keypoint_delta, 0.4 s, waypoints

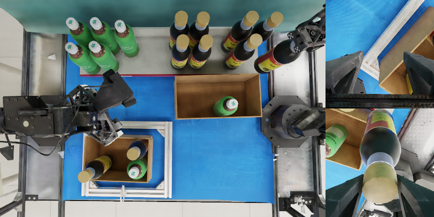R 325 483 185, 0 100 0, 91 0 40, 35. L -161 570 20, 13 99 11, 61 1 -80, 46. Camera 870, -2 100 6, 100 2 0

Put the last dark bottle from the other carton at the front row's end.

R505550538531501513467501485 L526529340533489504537492518
